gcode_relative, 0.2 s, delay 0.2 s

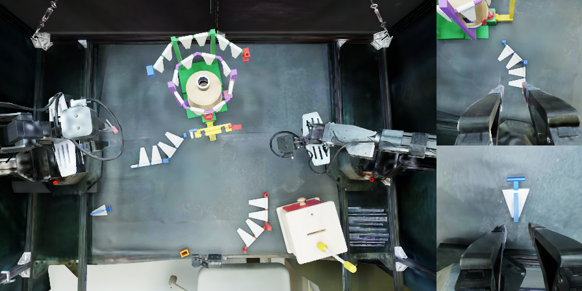R 63 -310 49, 2 -12 -99, 99 17 0, 26. L 54 235 299, 9 -52 -85, -98 -19 2, 21. Camera -20 6 857, 9 -2 -100, -1 -100 2

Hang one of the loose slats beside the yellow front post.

T1 G91 G1 X0.2 Y-0.3 Z-3.5 A0.0 B0.0 C0.0 S25.8
T2 G91 G1 X0.0 Y0.0 Z0.0 A0.0 B0.0 C0.0 S21.8
